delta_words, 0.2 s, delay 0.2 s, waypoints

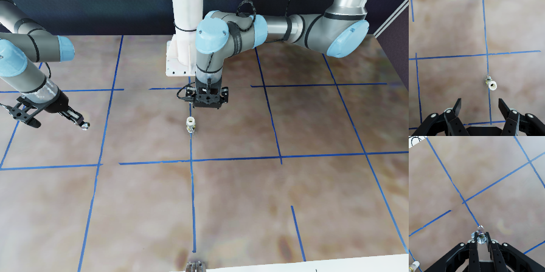R -447 637 343, 0 100 0, -88 0 48, 24. L 29 609 400, 0 100 -1, -100 0 2, 88. Camera 805, 3 91 42, 100 -4 0

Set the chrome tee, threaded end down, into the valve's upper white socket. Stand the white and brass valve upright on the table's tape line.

R near 1 tipaway 0 close 24 L right 90 up 60 tipaway 0 open 1
